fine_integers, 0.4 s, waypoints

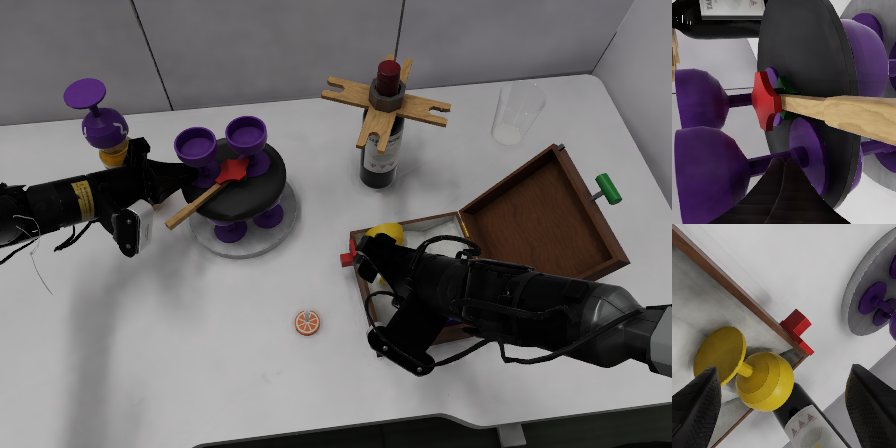R 279 -88 122, 52 28 -81, 40 76 51, 65. L 460 164 119, 48 -79 -38, -19 32 -93, 0. Camera 17 1 694, 51 -5 -86, -10 -99 0
27942,-8806,12160,7453,25254,6018,6475,45977,16393,11931,-6337,22926,-15412,0

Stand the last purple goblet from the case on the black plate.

25498,-15254,11099,1631,25731,1185,6406,45974,16392,11929,-6339,22928,-15413,0
